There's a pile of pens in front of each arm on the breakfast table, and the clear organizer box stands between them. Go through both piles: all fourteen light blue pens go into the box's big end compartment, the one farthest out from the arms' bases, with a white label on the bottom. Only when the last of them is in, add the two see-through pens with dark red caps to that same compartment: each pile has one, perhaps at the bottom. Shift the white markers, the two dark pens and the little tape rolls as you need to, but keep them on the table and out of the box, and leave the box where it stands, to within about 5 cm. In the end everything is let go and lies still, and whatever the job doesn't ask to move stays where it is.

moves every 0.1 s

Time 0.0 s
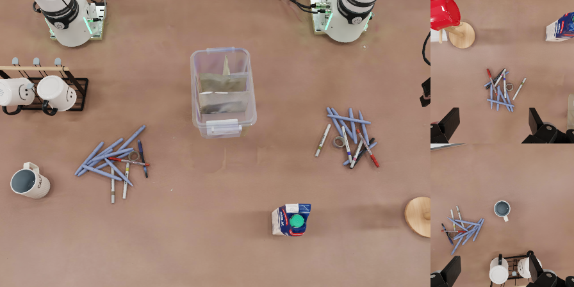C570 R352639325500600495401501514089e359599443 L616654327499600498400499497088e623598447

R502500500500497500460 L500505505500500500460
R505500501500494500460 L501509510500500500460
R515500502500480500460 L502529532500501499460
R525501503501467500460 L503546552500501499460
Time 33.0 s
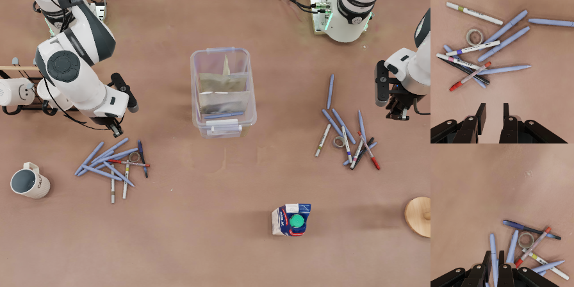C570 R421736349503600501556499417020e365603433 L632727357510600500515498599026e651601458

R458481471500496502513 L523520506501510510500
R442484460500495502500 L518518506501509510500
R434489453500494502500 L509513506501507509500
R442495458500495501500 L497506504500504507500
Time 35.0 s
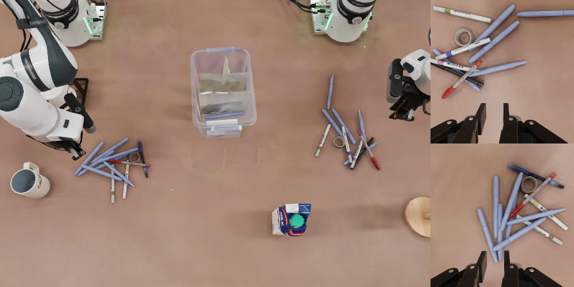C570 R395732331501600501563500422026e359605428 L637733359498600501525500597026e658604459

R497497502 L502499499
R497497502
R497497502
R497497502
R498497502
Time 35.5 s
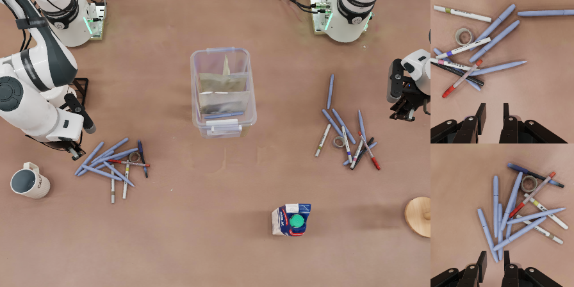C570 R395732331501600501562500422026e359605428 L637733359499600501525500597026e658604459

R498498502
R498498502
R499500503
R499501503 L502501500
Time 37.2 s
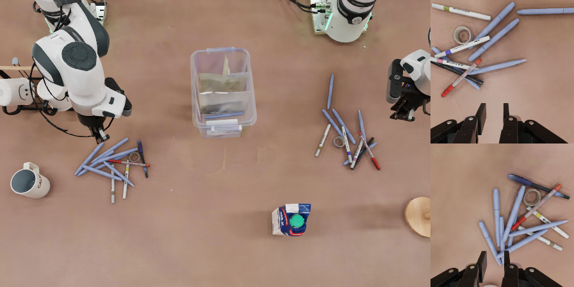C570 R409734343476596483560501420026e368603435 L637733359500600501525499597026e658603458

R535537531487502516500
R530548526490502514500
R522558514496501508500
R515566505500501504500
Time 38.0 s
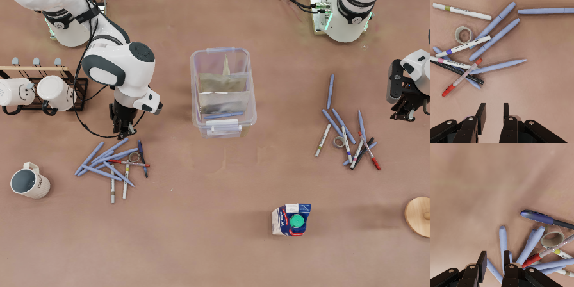C570 R415755353461588472558500419026e376611421 L637733359500600501525500597026e658603459

R511515495
R510510496
R508512496
R505515497
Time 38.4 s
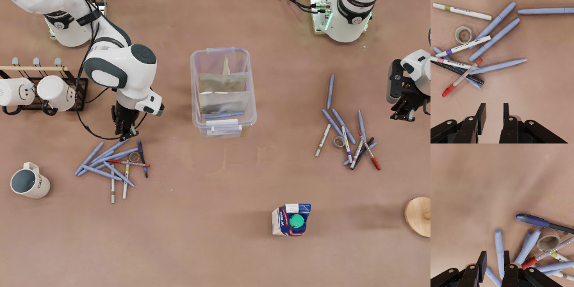C570 R417756352461588471558499419026e376612419 L637733359500600501525500597026e658603459

R500520496
R497523495
R497522495
R498521495
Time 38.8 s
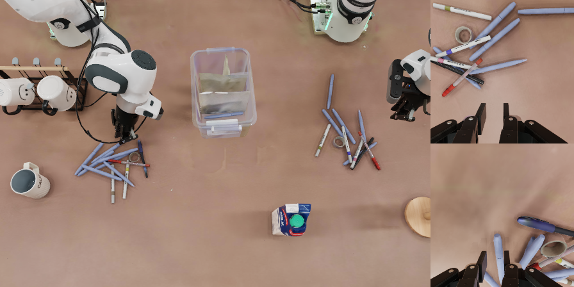C570 R415761350460587472558500419026e376615416 L637733359500600501525500597026e658603459

R501517497
R503513498
R504510499
R504508499
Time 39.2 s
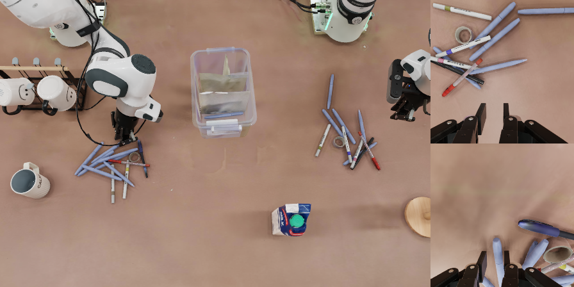C570 R414763350460587472558500418026e376616414 L637733359500600501525500597026e658603459

R504508499
R503509499
R503509499
R503509500
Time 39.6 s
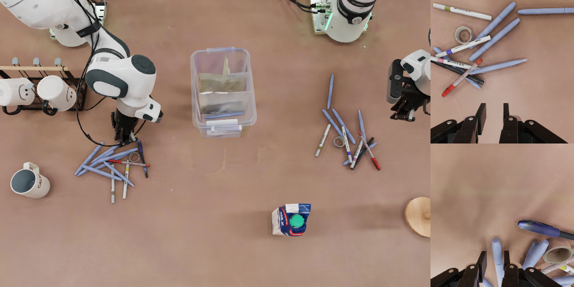C570 R414764350460587472558500418026e376616414 L637733359500600501525500597026e658603459

R504508500
R504507500
R504506500501500499474
R504506500501500499474
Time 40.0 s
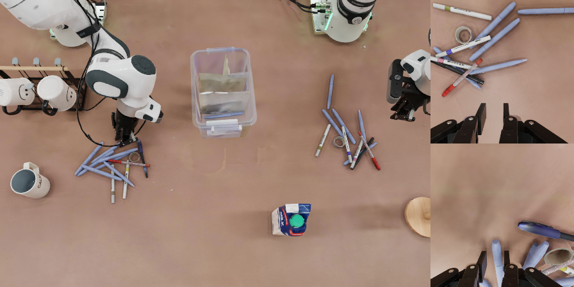C570 R414764350460588472558500418018e376617414 L637733359500600501525500597026e658603459

R503505500501500499474
R502503500501500499491
R501503500501500499492
R501502501501500499492
R501497501501500499492
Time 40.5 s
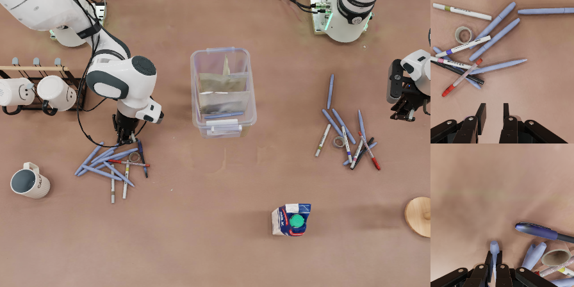C570 R415764349461588472558500418008e376617413 L637733359500600501525500597026e658603459

R501492501
R503482503504500495492
R505473506507500491492
R505448509510499488492
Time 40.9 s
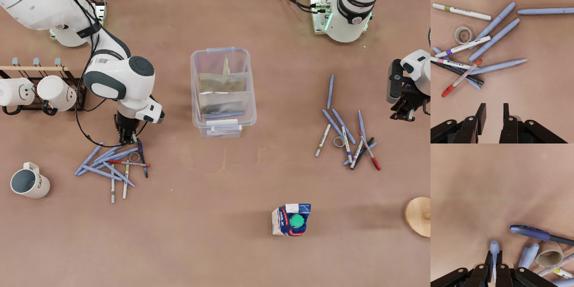C570 R418763349466591476557500418008e375615415 L637733359500600501525499597026e658603459

R504425510511499486492
R508407512508502489492
R513399515504505493492
R533400524503512494492
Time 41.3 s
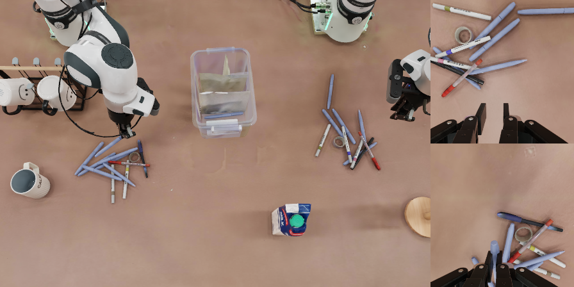C570 R425739349480597486553499415008e371606427 L637733359500600501525500597026e658603459

R551404531505517494492
R567411531506521492492
R576418529507524490492
R580441527507526488492
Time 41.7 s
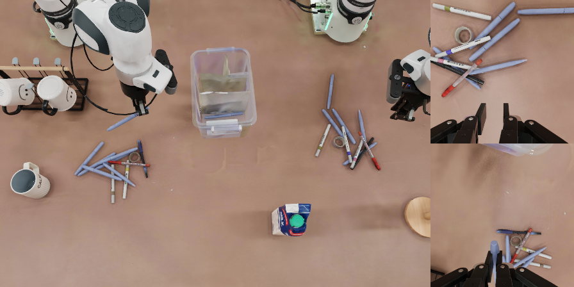C570 R446713356486599492533497406008e374602438 L637733359500600501525500597026e658603459

R582461526507526487492
R573482524507523488492
R566497522508520489492
R545503517508513492492
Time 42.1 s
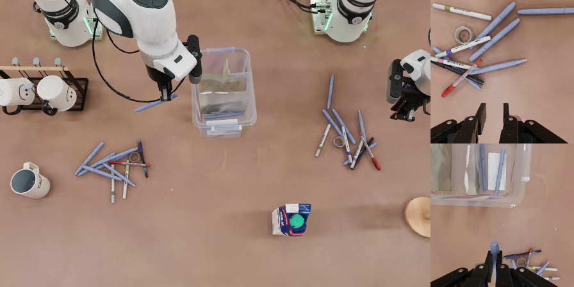C570 R466705361496600495510495401008e377604435 L637733359500600501525500597026e658603459

R528503511507508495492
R514501507505504497492
R508498506504502498492
R505496507503501498492
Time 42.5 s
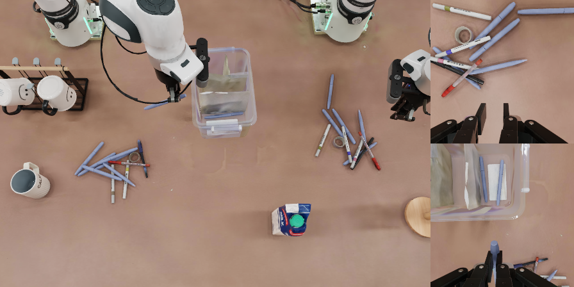C570 R471707362499600498505498400008e378606432 L637733359500600501525500597026e658603459

R504496507503500499492
R504496507503500499492
R503496507
R502497506
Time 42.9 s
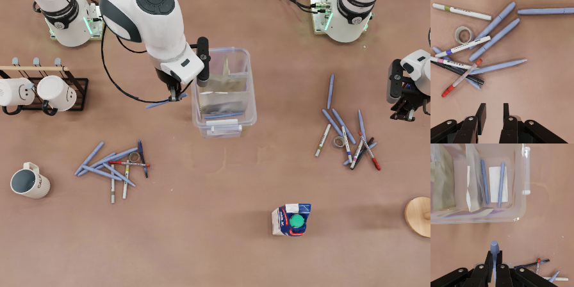C570 R472706363500600499504499400008e378606432 L637733359500600501525500597026e658603459

R500498505
R499499503
hold
hold
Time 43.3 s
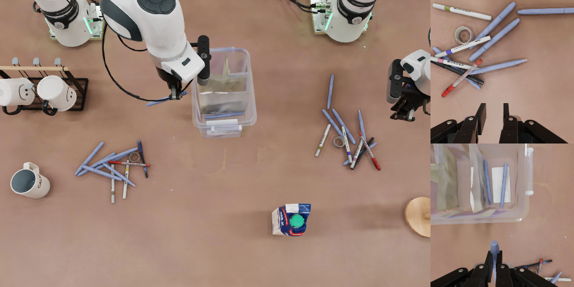C570 R472706364500600500504500400008e379606432 L637733359500600501525500597026e658603459

hold
hold
R504500499 L497500502499497499500
R509500500 L495500503499494498500
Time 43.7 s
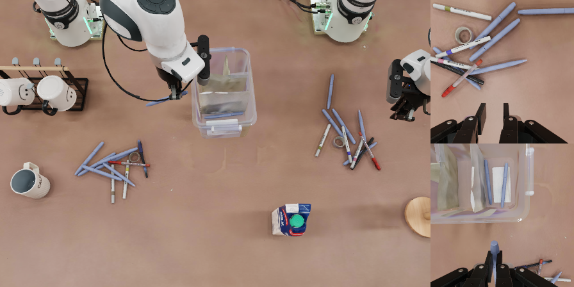C570 R472705364500600500505500400008e379606431 L637733359500600500524500597026e657603459

R533500501 L484500511499480494500
R555501502 L474499518499467489500
R577503501500501498492 L465499525501456484500
R591507498500501495492 L463502530503449480500
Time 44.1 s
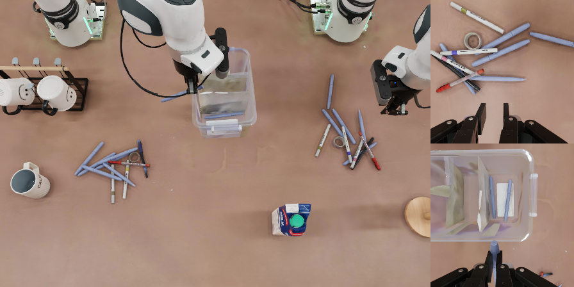C570 R486703367502600501507501400008e384610426 L628731364505600500491500600026e653601461

R586516494500502490492 L465505532507446478500
R577522491500502486492 L465506532509443478500
R551533489500503482492 L465510531512443479500
R528539488499503480492 L465511527514443479500
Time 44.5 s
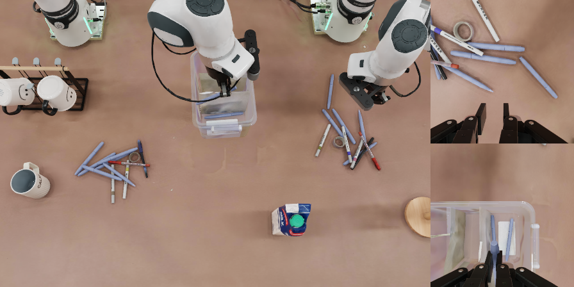C570 R508709366517599503507502400008e391619418 L614733376515597517438496578026e639598456

R508545491499503480492 L464523523516444481500
R495548498499501480492 L464534521516445482500
R489549503499500483492 L473547515514456484500
R488549507500500487492 L482554510512467485500
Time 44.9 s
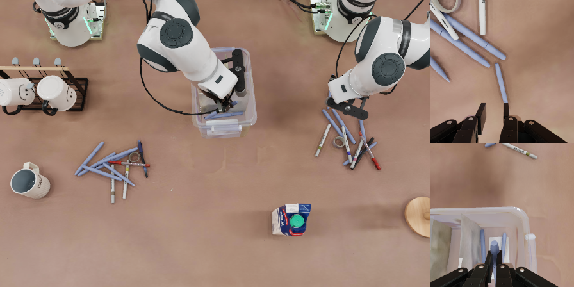C570 R508724363535594502505500400008e386621413 L602742385508592539407493535026e618599444

R490547509500500492492 L492555503508481488500
R494545510500500494492 L498554497505490490500
R497536507499500496492 L501542495503496493500
R498528505 L502530495502498495500
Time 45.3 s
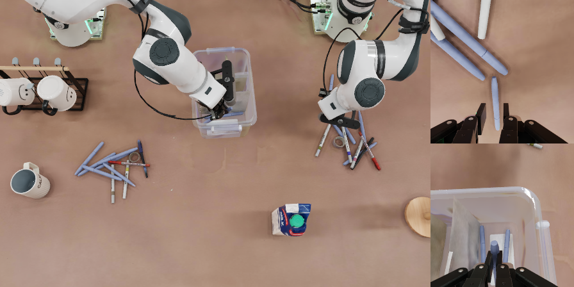C570 R505736364540592504504502400008e384624409 L601756386510589545403499523026e599605435

R499517503 L501516495501499497500
R501509502497499499492 L499507495
R501504502497498499514 L497502496
R501503502497498500513 L497502497
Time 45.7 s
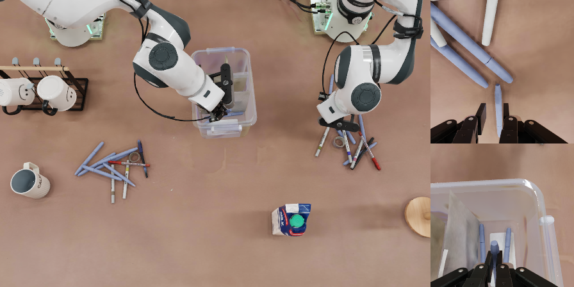C570 R505739365540592504504503400013e384625408 L601759385511589545403501523026e596607433

R501503501497499500513 L497504500
R501503501497499500500 L497507502
R501496501 L499513505
R500490501 L501518507
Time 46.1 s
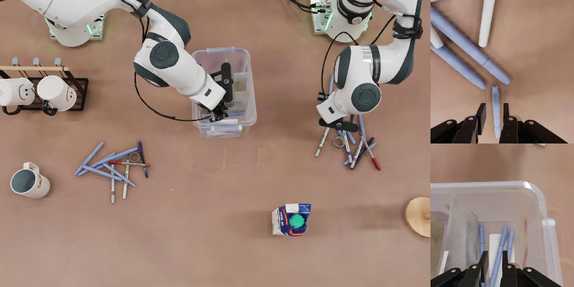C570 R506739365540591503505501400022e384625408 L600760385510589545402500522026e596608432

R497469500 L503520508
R493448499 L504520510
R472443494 L504516509
R450446490500500502500 L503513507
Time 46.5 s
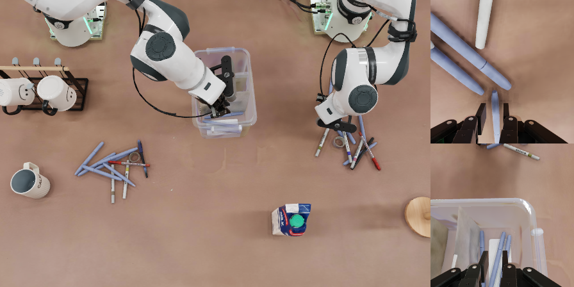C570 R506728363543590502505500400022e381622410 L601764387511589545402500522026e593610431

R423465485500495505500 L502510506
R405483484500490508500 L501508505
R396496485499485511504 L501508505
R396500486499482512500 L501508505
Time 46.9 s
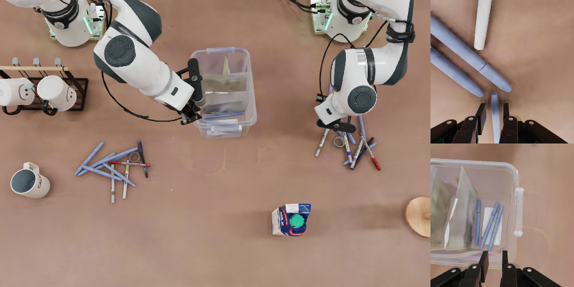C570 R481722354537593505517499401023e367614415 L601765387511589545402500522026e592610430

R399499488499479512500 L502508505
R402497488498478512500 L502507505
R404495488497478511500 L502507505
R404495488496478512500 L501506505
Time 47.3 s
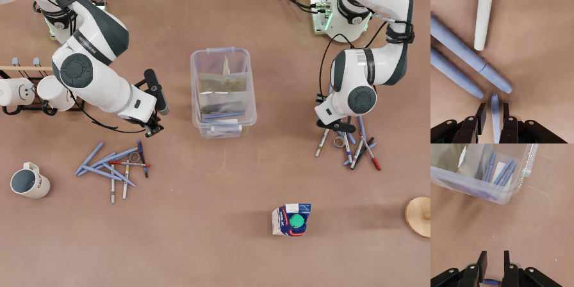C570 R452722347526596510539499408026e357611418 L601765387511589545402500522026e592610430

R403495488495478512500 L501506505501501500474
R402495487495478513500 L501505505501501500474
R401499486494477513500 L501503503501501500475
R400503485493477513500 L501500503501500500491
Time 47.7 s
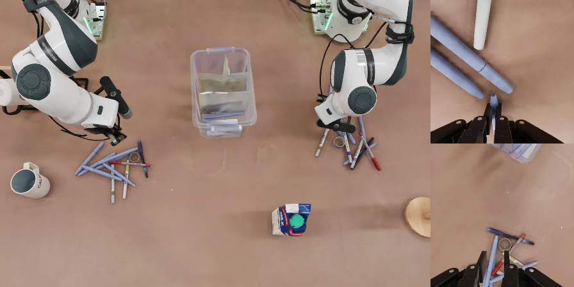C570 R425722339516598509559498420026e351608424 L601765387510589545403500523008e592611430

R401513485492477513500 L501499503501500499491
R401521485492477512500 L501498503501500499491
R411524487493480511500 L501493503
R422524488493482509500 L501488503
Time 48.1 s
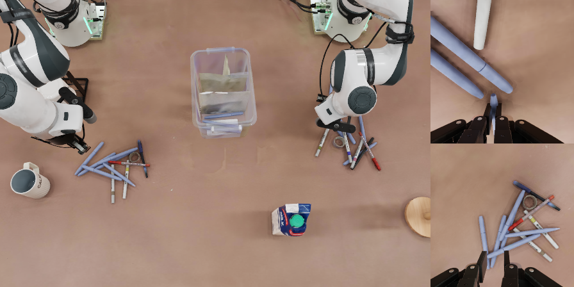C570 R397729333505600504576499435026e346607426 L601765387510589545403500523008e592610430

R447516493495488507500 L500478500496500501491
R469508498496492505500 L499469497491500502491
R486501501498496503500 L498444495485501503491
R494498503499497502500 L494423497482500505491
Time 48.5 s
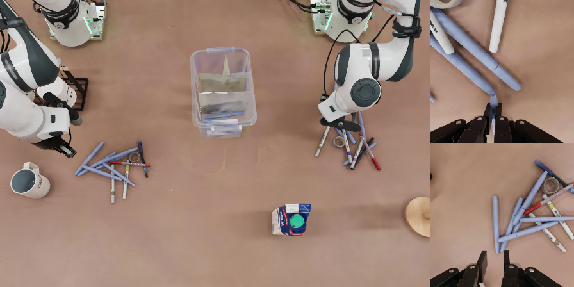C570 R387733331502600501581499442026e344608427 L604759383515592537403505525008e599606435

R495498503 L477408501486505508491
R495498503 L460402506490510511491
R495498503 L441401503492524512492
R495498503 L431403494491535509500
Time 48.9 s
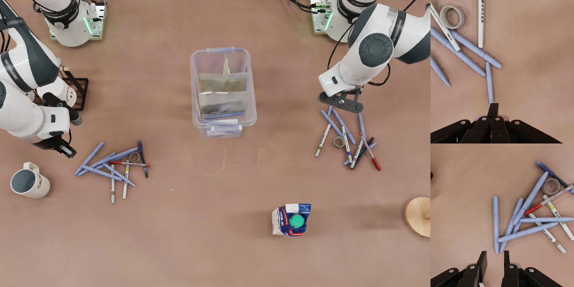C570 R387733331502600501582499443026e344608427 L593732381509596525408499540000e629597450

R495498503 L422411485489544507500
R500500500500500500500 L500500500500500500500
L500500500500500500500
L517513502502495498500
